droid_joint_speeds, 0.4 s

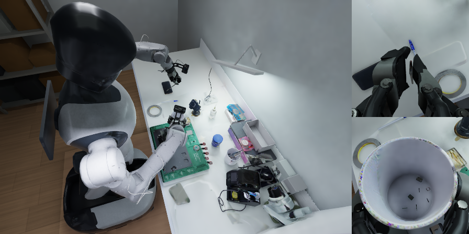R joints -75 -84 59 -102 -59 -25 57, 368 109 152, 26 82 -51, 87 -42 -24, 94. L joints 44 -16 -44 -101 13 -8 -59, 449 371 203, 37 -20 -91, -47 -88 -1, 3. Camera 173 -505 1085, 17 55 -82, 96 -28 1

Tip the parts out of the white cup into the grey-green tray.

[-0.14, 0.13, 0.26, -0.24, 0.29, 0.20, 0.28, 0.56, 0.00, 0.00, 0.00, 0.00, 0.00, 0.00, 0.00, 1.00]
